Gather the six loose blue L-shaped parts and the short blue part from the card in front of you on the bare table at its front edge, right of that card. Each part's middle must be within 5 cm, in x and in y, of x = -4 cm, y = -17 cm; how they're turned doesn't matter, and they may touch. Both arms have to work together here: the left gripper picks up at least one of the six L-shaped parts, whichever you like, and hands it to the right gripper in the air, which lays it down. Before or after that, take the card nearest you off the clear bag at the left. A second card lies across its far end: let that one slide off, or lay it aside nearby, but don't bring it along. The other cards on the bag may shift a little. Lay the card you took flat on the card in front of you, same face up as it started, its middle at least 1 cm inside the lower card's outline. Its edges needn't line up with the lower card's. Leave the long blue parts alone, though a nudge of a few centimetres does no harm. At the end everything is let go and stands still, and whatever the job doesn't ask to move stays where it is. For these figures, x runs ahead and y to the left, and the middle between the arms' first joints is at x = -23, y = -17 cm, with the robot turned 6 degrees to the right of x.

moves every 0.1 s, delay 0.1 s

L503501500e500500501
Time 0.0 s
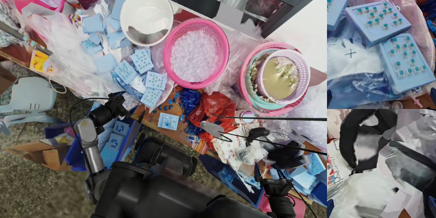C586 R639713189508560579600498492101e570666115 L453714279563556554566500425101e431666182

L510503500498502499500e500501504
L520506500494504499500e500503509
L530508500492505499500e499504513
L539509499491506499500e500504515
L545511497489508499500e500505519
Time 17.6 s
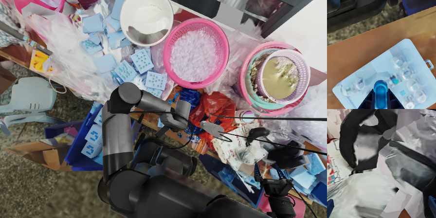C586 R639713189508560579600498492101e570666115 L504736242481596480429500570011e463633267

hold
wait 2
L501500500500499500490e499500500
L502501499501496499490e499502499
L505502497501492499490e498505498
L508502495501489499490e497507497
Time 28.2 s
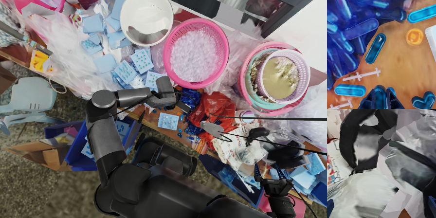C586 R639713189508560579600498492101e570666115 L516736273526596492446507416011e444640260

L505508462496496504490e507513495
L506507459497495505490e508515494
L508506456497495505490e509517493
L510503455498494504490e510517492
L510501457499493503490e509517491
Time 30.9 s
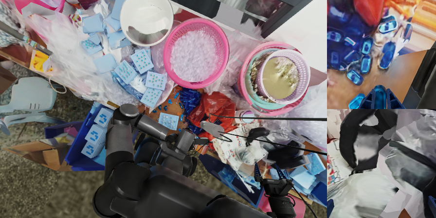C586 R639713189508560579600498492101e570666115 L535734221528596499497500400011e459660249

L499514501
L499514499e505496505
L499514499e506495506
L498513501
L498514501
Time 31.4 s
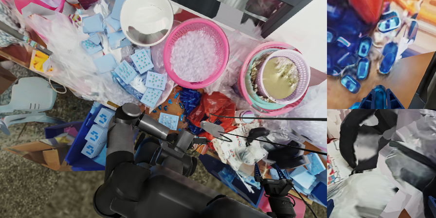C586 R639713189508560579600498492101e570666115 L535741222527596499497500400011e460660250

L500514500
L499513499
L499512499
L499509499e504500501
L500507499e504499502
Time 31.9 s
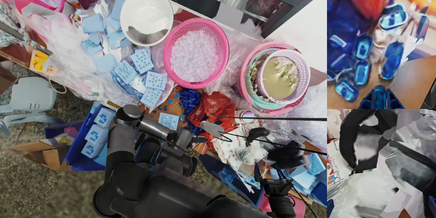C586 R639713189508560579600498492101e570666115 L534747222527596499498500400011e460661248

L500504500
L499503500
L499502500500500500514
L499501500500500501511
L499501500500500501508
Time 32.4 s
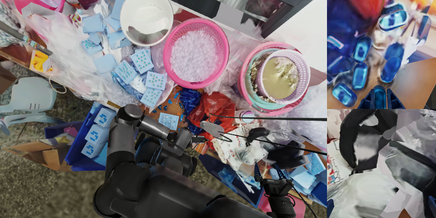C586 R639713189508560579600498492101e570666115 L534748222527596499497500400017e461661249

hold
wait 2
L500495500
L500489500
L500485500
L500485502
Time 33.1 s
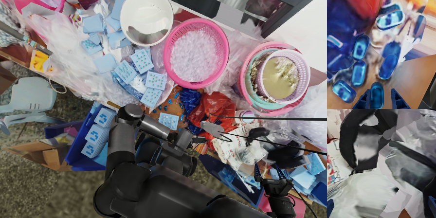C586 R639713189508560579600498492101e570666115 L534746221527596499497500400021e461660249

L500486502
L501486502
L500486502e503489510
L500485502e504487512
L499486502
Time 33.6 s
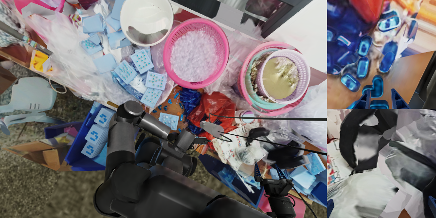C586 R639713189508560579600498492101e570666115 L535739221527596499498499400021e462657252

L499486501
L500486501
L501486502
L500486502e507484512
L500485502e508481514
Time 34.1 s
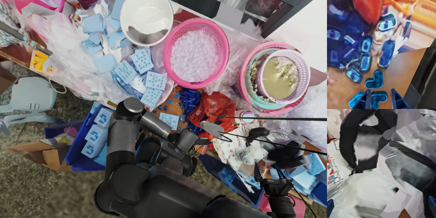C586 R639713189508560579600498492101e570666115 L534732221527596499498499400021e463653256

L500485502
L499486501
L500492501
L501497502e503493505
Le503494504
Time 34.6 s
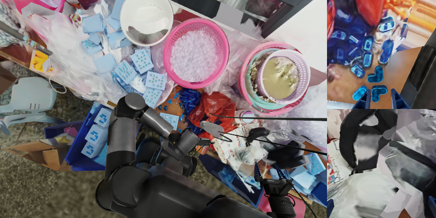C586 R639713189508560579600498492101e570666115 L535727221527596499497500400021e465648259

L499500502
L498500501
hold
hold
hold
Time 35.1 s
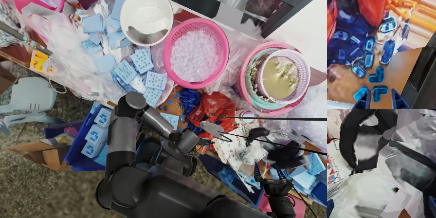C586 R639713189508560579600498492101e570666115 L535726222527596499497500400021e466647260

L498501501e499500500
L496504504500502501500e497499501
L493507508500503503500e495498501
L490511513499504504500e492497502
L488512517499505504500e489495502
L486514523499505504500e488493503
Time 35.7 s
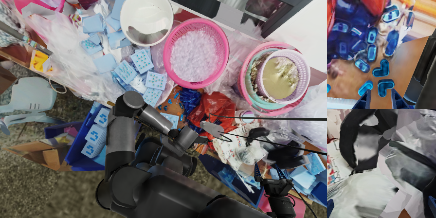C586 R639713189508560579600498492101e570666115 L531730225523597497491499400021e463646261

L484514525498506504500e486492503
L483513529497505504500e485491503
L483512531497505503500e484491503
L483511534498504501500e484490502
L483510536498503500500e483490502
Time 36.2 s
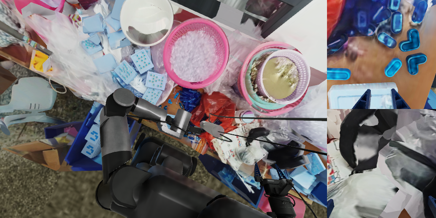C586 R639713189508560579600498492101e570666115 L522736238516598490479493402021e456641262

L484508539498503499500e484490501
L485506541499502497500e484489501
L485503542501501496500e484489500
L485501542502501496500e485490500
L486500541502501496500e487491500
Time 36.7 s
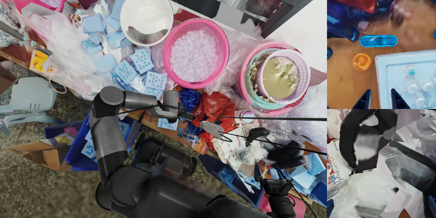C586 R639713189508560579600498492101e570666115 L514740257519597487472493404021e448636263

L487499539503500496500e489491500
L489498535503499496500e490492499
L490497529503500497500e492494499
L493497522503500498500e494496499
L496498513e497498500
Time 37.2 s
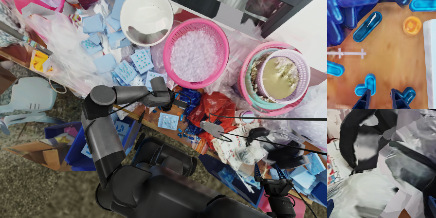C586 R639713189508560579600498492101e570666115 L508739274525596491471499404021e443632263

L499499506e499499500
L500499503
hold
hold
hold
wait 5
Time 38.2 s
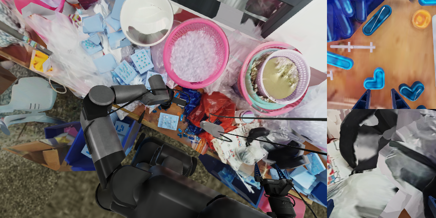C586 R639713189508560579600498492101e570666115 L508738276525596492471500404021e443632263

L503504499
L505508499
L506511497
L503512496
L502511496
L502511497
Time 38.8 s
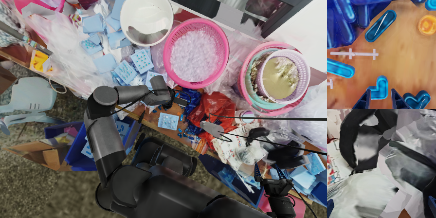C586 R639713189508560579600498492101e570666115 L510742277526596492471500404021e445634263

L501512497
L500513497
L499512497
L499511497
L499508497
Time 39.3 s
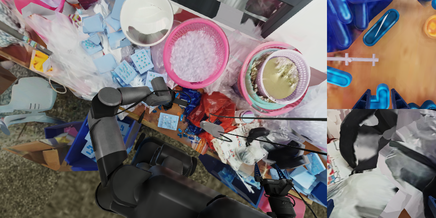C586 R639713189508560579600498492101e570666115 L510747277526596492471500404021e447637262

L499506497
L499504497500500500480
L499503497500500500480
L499502497500501500491
L499502497499501500491
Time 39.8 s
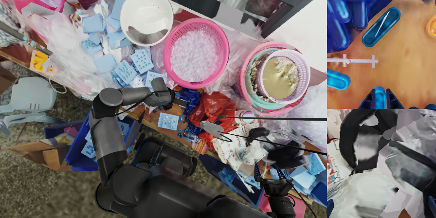C586 R639713189508560579600498492101e570666115 L511748277526596493472501404011e447638262

L499502497499500501491
L498496497
L499491497
L499487499
L499487500
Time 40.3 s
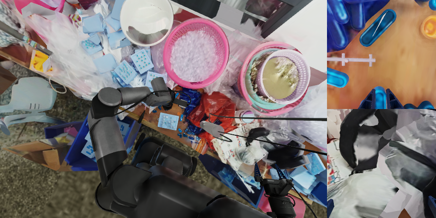C586 R639713189508560579600498492101e570666115 L510746276526596492472499404011e447637262

L500486500
L500486500
L501486500
L500486499
L500486499
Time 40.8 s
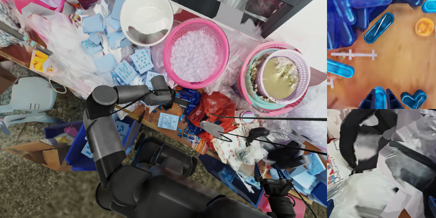C586 R639713189508560579600498492101e570666115 L510739276526596492472500404011e444632263

L500486499
L501486499
L501486499
L500492500
L500497500
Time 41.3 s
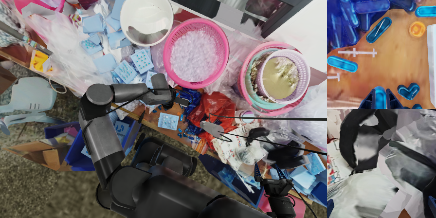C586 R639713189508560579600498492101e570666115 L510732276526596492472500404011e443629264

hold
hold
L500502493500501501491e500502499
L499508476498503503491e502507499
L500515454497506505491e505514498
L500519436496508506491e508520496
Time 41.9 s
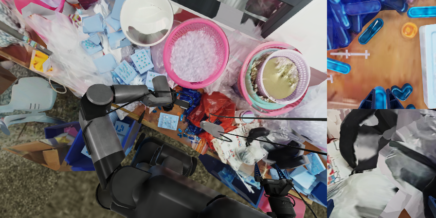C586 R639713189508560579600498492101e570666115 L510734271523597491470498405011e443630263

L502518426497510506491e510525494
L505513423499509504491e511528492
L511505423500507501491e511529490
L514498428500505497491e510528489
L518491437500504494491e509525488
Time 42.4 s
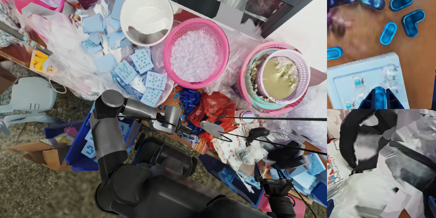C586 R639713189508560579600498492101e570666115 L513739236515598488459495409011e448642260

L517488447500502494491e509521489
L516487460500500494491e508517491
L510491475500500495491e504510494
L504497488e501505497
L500500495
